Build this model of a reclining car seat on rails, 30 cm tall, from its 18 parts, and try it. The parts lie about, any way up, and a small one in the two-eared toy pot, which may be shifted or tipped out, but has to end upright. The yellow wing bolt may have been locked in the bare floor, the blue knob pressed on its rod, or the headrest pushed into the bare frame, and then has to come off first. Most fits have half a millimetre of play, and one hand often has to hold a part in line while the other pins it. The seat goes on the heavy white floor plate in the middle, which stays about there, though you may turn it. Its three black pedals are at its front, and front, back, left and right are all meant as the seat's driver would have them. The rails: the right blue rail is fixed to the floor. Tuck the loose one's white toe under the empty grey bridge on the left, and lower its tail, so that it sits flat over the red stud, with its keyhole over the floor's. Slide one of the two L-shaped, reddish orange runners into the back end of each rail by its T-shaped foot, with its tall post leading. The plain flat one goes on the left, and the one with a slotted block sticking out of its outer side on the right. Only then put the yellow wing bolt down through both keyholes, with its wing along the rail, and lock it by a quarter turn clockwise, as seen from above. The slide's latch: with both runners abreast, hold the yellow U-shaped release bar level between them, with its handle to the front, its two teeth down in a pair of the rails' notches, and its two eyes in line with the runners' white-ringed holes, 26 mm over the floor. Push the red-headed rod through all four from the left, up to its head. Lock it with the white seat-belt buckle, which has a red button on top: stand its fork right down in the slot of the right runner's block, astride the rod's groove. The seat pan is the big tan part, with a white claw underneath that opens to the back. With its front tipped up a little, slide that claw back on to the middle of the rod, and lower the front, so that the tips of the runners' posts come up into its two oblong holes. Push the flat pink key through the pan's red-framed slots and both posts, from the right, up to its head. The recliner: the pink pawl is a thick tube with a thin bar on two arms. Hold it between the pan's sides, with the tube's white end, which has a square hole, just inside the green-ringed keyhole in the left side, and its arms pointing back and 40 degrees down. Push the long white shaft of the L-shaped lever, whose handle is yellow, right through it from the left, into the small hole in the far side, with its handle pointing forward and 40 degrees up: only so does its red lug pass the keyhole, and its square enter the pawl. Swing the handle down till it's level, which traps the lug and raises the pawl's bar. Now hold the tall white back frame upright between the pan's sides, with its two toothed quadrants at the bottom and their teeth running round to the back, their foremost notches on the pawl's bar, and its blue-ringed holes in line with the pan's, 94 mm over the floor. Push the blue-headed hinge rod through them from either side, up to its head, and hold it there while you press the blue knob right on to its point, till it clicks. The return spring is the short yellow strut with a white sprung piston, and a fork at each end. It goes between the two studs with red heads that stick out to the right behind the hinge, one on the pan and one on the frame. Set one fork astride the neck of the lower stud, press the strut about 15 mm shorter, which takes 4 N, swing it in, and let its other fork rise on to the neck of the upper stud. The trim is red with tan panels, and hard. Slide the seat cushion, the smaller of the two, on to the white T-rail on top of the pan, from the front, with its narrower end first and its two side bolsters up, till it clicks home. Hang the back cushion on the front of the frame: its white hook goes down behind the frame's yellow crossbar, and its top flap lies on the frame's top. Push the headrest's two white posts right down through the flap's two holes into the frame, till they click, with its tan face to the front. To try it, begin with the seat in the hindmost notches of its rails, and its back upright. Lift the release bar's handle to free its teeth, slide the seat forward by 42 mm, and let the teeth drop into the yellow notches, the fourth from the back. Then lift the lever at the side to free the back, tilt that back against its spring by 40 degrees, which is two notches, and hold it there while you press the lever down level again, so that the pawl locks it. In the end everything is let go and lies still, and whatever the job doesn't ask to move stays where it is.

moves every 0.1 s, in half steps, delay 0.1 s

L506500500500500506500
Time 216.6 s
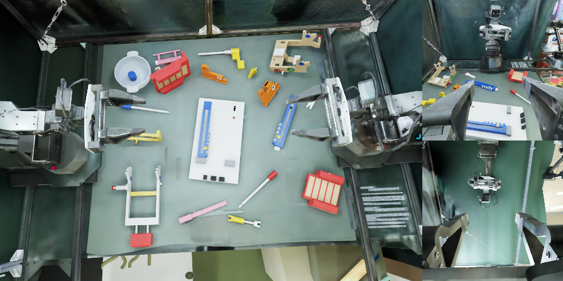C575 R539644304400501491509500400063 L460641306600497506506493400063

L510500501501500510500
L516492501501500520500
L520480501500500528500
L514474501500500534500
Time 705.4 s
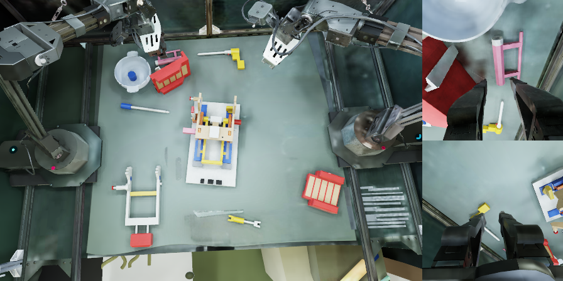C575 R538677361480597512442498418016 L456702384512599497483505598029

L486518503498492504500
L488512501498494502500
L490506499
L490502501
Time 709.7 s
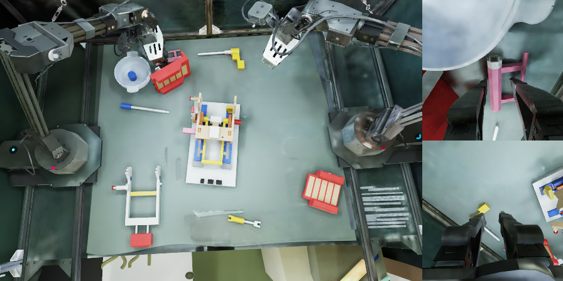C575 R538677361480597512442498418016 L455714385511599496478506597029

L506500496
L504500496
L504500498
L504500496
L504500496
L504498496
L504500496
L504500496
L504500496
L504500496
L504500498
hold
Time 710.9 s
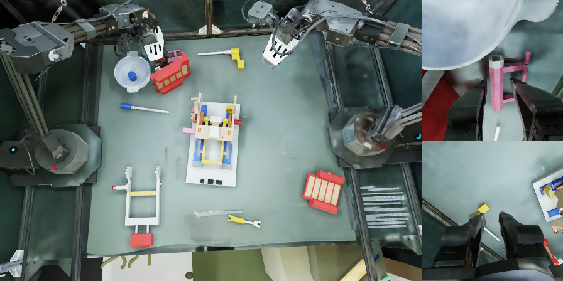C575 R538677361480597512442498418016 L456714385511599496478506597029

hold
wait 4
L500498500502498500470
L500498500500498500470
L500498500500498500484
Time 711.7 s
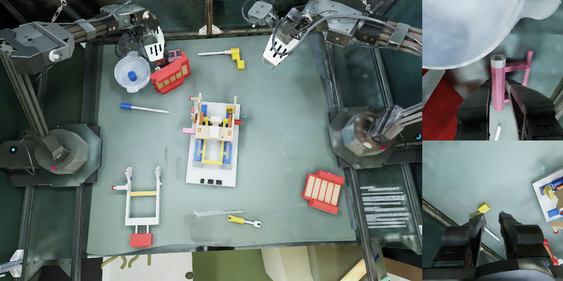C575 R538677361480597512442498418016 L456715384512599496478506597017

L498498500500498500484
L498498500500500500484
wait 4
R498502500498506502518 L500486500
R498506498494512504518 L500476500
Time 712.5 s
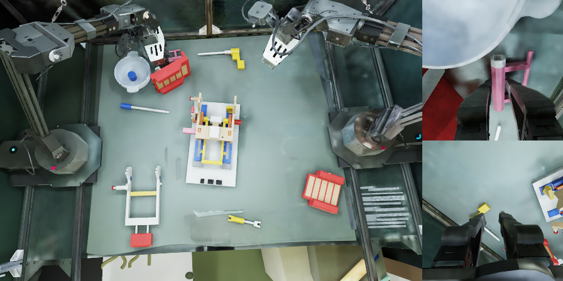C575 R538677361480597512442498419024 L456715384511599496478506597017

R492512498490522507509 L502448502
R490518497485530509500 L506422506504500498490
R492524498483532509500 L513400509508502495490
R494524498484530507500 L515394509512502493490
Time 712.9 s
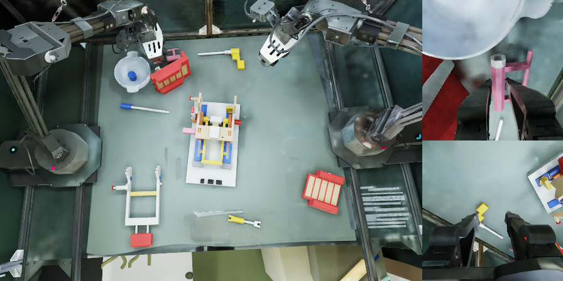C575 R536678360475597509430488430033 L456706383510599495479508597017

R496522498486524505500 L516406507512502493490
R496520498486524505500 L516406503513502491490
R494520498486524505500 L514404501513502491490
R494518500486526505500 L516398499513502491490
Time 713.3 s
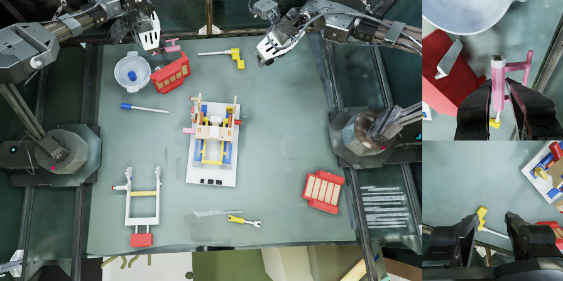C575 R535680360472596505421480442033 L457693383514599499481504598017

R496520500486526505500 L512398495513502491490
R496520500486526505500 L510398493513502489490
R496520500488526505500 L508400493513502489490
R498518496486524503500 L507400488515502489490
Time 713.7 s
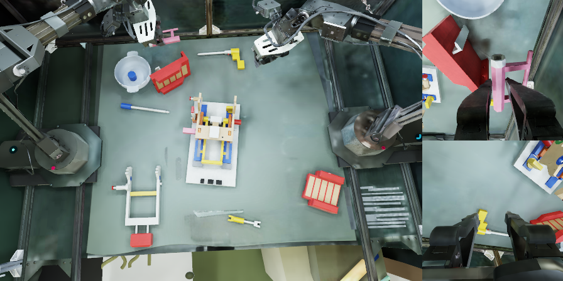C575 R533682360469595502414472458033 L458678380518598504483499598017

R498516496486524503500 L505400486513502491490
R498516496484524503500 L503400484513502491490
R498514494482524503500 L499402482513502489490
R499512492482524503500 L497404480513502489490
